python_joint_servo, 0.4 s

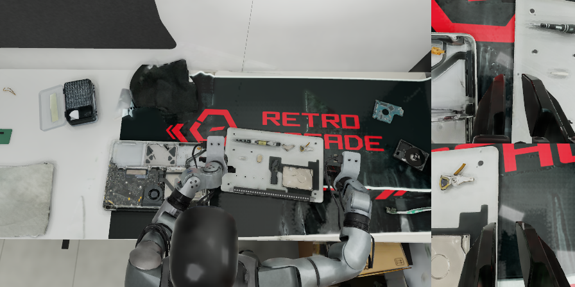R joints -31 -67 12 32 65 40 23, 327 -364 41, 68 7 -73, -8 -98 -17, 15. L joints -53 3 -20 9 -74 52 67, 351 -22 42, 61 -18 -77, -6 -98 18, 15. Camera 13 -2 1025, 36 0 -93, 3 -100 1
right.servo_j([-0.548, -1.166, 0.202, 0.560, 1.140, 0.691, 0.394])
right.gripper.move(0.015)
left.servo_j([-0.929, 0.061, -0.352, 0.150, -1.300, 0.915, 1.162])
left.gripper.move(0.015)

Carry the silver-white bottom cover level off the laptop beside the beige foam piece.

right.servo_j([-0.521, -1.186, 0.154, 0.514, 1.179, 0.679, 0.376])
right.gripper.move(0.016)
left.servo_j([-0.934, 0.059, -0.335, 0.090, -1.325, 0.930, 1.202])
left.gripper.move(0.016)
